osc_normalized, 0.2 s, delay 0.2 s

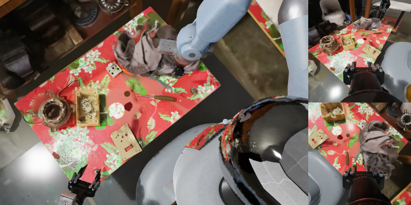R 361 -167 105, 8 7 -99, 69 -72 1, 42. L 265 284 89, 37 -55 -75, -83 -56 -1, 49. Camera 113 129 1287, 17 -13 -98, -62 -78 0

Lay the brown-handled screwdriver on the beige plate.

[-0.066, 0.113, -0.078, 0.002, -0.002, 0.004, 0.18, 0.000, 0.000, 0.000, 0.000, 0.000, 0.000, 0.03]
